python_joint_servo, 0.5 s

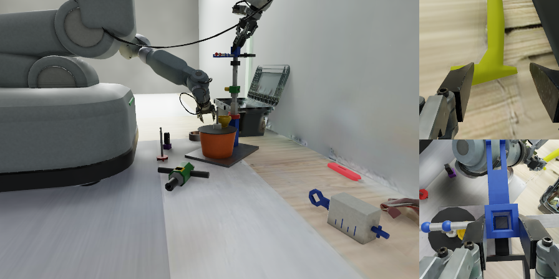R joints 37 76 -88 74 48 3 -66, 428 77 394, -35 37 -86, 72 69 1, 28. L joints 57 -65 13 -77 -77 -37 -77, 385 360 62, 29 64 -71, 96 -25 16, 51. Camera 107 -903 331, 21 94 -27, 98 -22 0
right.servo_j([0.638, 1.318, -1.540, 1.291, 0.830, 0.056, -1.151])
right.gripper.move(0.028)
left.servo_j([0.987, -1.129, 0.229, -1.352, -1.338, -0.648, -1.350])
left.gripper.move(0.051)

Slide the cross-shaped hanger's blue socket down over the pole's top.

right.servo_j([0.611, 1.316, -1.525, 1.284, 0.803, 0.055, -1.147])
right.gripper.move(0.000)
left.gripper.move(0.052)
